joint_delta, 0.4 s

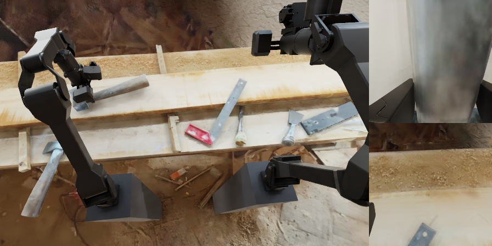R joints 0 69 74 -44 0 0, 351 -276 328, 77 1 -64, 0 -100 -1, 86. L joints 15 130 109 -81 3 87, 381 366 94, -18 -11 -98, -93 -29 20, 34. Camera -96 33 717, 46 -4 -89, -9 -100 0

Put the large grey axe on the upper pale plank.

L497539525506502476466
